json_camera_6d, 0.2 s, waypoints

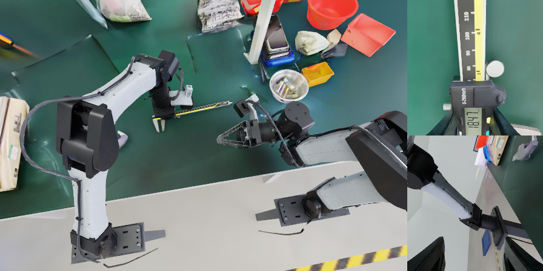R 51 9 581, -99 15 -4, -2 12 99, 49. L -132 -77 773, 0 39 92, 22 90 -38, 26. Camera 700, -3 -39 -92
{"right": {"position": [0.051, 0.009, 0.581], "rotation": [-0.154, -0.981, 0.119, -0.017, 0.123, 0.992], "gripper": 0.049}, "left": {"position": [-0.132, -0.077, 0.773], "rotation": [0.975, -0.208, 0.084, 0.224, 0.897, -0.381], "gripper": 0.026}}

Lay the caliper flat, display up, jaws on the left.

{"right": {"position": [0.051, 0.009, 0.579], "rotation": [-0.156, -0.981, 0.114, -0.020, 0.118, 0.993], "gripper": 0.050}, "left": {"position": [-0.129, -0.076, 0.774], "rotation": [0.978, -0.196, 0.073, 0.208, 0.898, -0.388], "gripper": 0.000}}
